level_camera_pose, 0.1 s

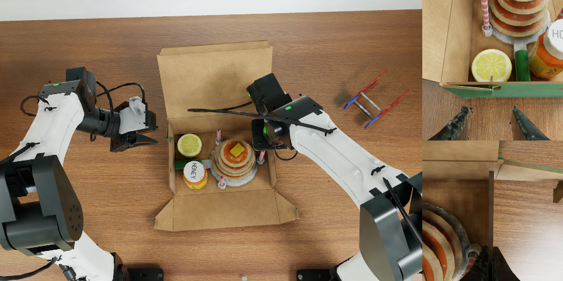R 116 782 312, 0 97 26, 100 -2 6, 2. L -164 754 311, 72 70 5, 4 3 -100, 34. Camera 867, -3 93 36, 100 3 0
R529695328500597526600498506002 L459689328572570505504503400034

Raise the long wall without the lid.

R529695328500597526600498506000 L462683320562577513508511401034
